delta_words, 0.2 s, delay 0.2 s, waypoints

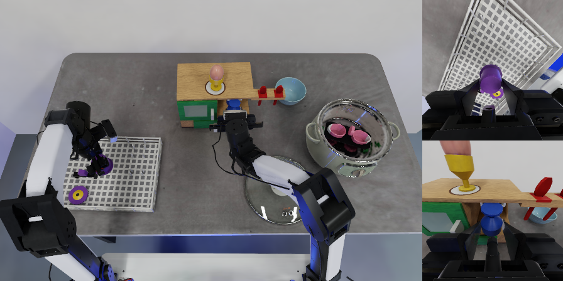R 81 784 515, -4 33 94, 100 0 4, 44. L -341 800 339, -1 100 1, 52 1 -86, 50. Camera 915, 1 89 46, 100 -1 0

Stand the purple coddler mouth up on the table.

R right 1 down 1 away 12 tipaway 0 close 44 L right 0 tipnear 1 close 43
